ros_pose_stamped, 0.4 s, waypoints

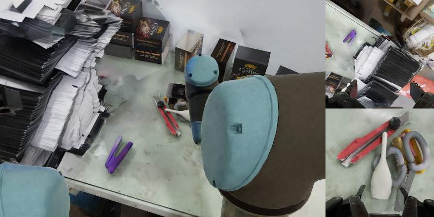R 540 -203 44, 28 -15 -95, 83 -46 32, 57. L 373 262 441, 51 -3 -86, 1 100 -3, 88. Camera -22 74 893, 58 -17 -80, -28 -96 0
right_pose: {position: {x: 0.5404, y: -0.2032, z: 0.0437}, orientation: {x: 0.851, y: 0.500, z: 0.084, w: 0.139}}
right_gripper: {position: 0.0574}
left_pose: {position: {x: 0.3734, y: 0.2624, z: 0.4406}, orientation: {x: -0.001, y: 0.964, z: -0.016, w: 0.265}}
left_gripper: {position: 0.0876}

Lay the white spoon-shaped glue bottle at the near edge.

right_pose: {position: {x: 0.5433, y: -0.2049, z: 0.0316}, orientation: {x: 0.851, y: 0.500, z: 0.083, w: 0.139}}
right_gripper: {position: 0.0571}
